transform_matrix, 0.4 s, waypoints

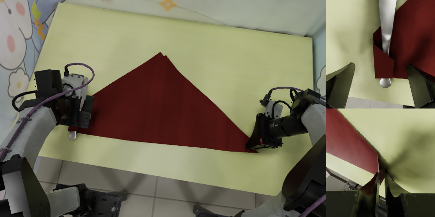R 267 -259 16, -6 45 -89, 4 -89 -45, 9. L 248 332 26, 30 13 -94, 3 -99 -13, 87. Camera 88 -3 802, 30 6 -95, 18 -98 0
right matrix: 0.997 0.036 -0.063 0.267 0.061 -0.892 0.448 -0.259 -0.040 -0.450 -0.892 0.016; gripper: 0.009
left matrix: 0.952 0.034 0.304 0.248 -0.007 -0.991 0.131 0.332 0.305 -0.127 -0.944 0.026; gripper: 0.087

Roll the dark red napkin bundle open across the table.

right matrix: 0.998 0.037 -0.042 0.270 0.052 -0.898 0.436 -0.263 -0.021 -0.437 -0.899 0.016; gripper: 0.000
left matrix: 0.949 0.046 0.313 0.247 -0.007 -0.986 0.168 0.358 0.317 -0.162 -0.935 0.024
